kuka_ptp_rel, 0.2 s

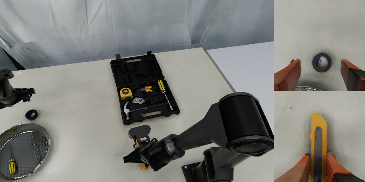R joints 73 94 -26 -47 27 113, 133 -99 21, 35 4 -94, 7 -100 -1, 22. L joints 9 104 -66 9 30 -13, 415 358 121, 42 9 -90, 19 -98 -1, 61. Camera -92 -15 717, 60 -15 -78, -21 -98 2

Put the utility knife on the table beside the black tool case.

R: PTP_REL {A1 0.02, A2 0.01, A3 0.27, A4 -0.79, A5 -0.46, A6 0.80}
R: GRIP(37.6)
L: GRIP(61.6)
